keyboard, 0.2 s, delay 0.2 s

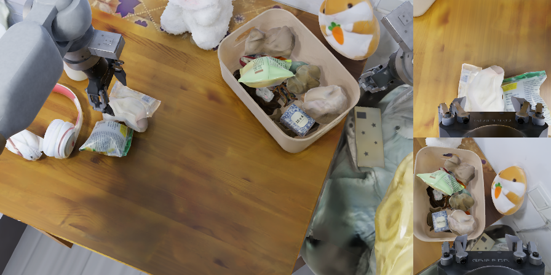R 309 864 456, -2 91 42, 80 -24 55, 64. L -192 1062 486, 20 98 -8, -28 -2 -96, 76. Camera 1156, 0 94 35, 100 0 0

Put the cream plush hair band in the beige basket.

L> a1
